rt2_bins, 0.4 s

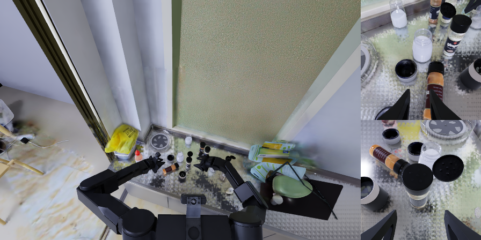R 476 -77 106, 35 73 -59, 91 -42 1, 55. L 469 159 121, 50 -68 -53, -80 -60 1, 23. Camera -110 68 1275, 64 -2 -77, 0 -100 3

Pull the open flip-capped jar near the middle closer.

0 130 132 123 128 128 128 111 128 128 128 128 128 128 194
